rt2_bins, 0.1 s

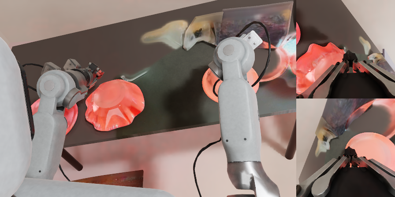R 688 -162 85, 64 9 -76, -52 -67 -53, 0. L 604 260 127, 72 1 -69, 57 -57 59, 0. Camera -6 -190 844, 55 29 -79, 16 -96 -24

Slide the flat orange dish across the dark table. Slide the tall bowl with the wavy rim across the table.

0 133 127 124 128 134 126 255 132 128 125 125 134 131 255
